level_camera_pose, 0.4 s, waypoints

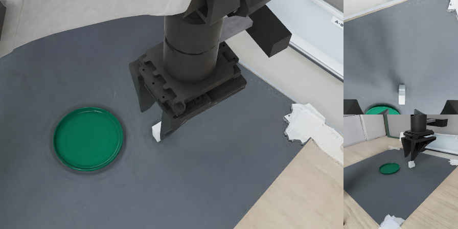R -20 610 308, -3 100 -1, 54 0 -84, 42. Camera 661, 0 89 46, 100 0 0
R495652327497600499554500416042

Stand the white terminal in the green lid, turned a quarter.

R497660328498600499554500416042
